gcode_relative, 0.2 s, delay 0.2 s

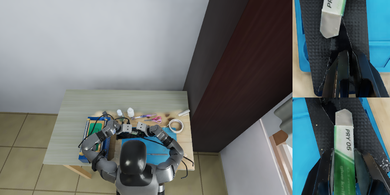R 284 15 17, 12 74 -66, 98 -20 -5, 21. L 274 98 16, -1 -37 -93, -100 2 0, 4. Camera -157 -50 1129, 55 1 -84, 1 -100 0

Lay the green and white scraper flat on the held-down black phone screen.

T1 G91 G1 X0.1 Y0.1 Z-4.4 A0.1 B-0.3 C0.1 S10.4
T2 G91 G1 X0.0 Y0.0 Z0.0 A0.0 B0.0 C0.0 S4.0
